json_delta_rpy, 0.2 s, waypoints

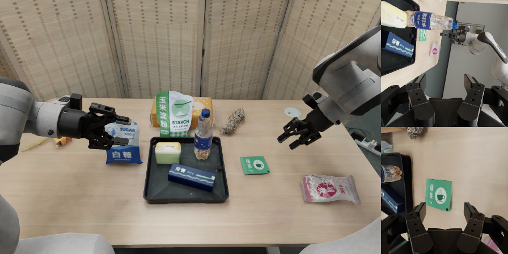R 516 -308 109, -6 57 -82, 11 -81 -57, 60. L 378 213 258, 8 -97 -23, 16 -21 96, 60. Camera -73 26 722, 72 1 -69, 5 -100 3

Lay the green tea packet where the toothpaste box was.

{"right": {"position": {"x": -12.6, "y": -1.6, "z": 4.7}, "rotation": {"roll": 0.0, "pitch": 0.8, "yaw": -0.6}, "grip": 0.70}, "left": {"position": {"x": 0.1, "y": 0.2, "z": -0.3}, "rotation": {"roll": 0.2, "pitch": -0.2, "yaw": 0.1}}}
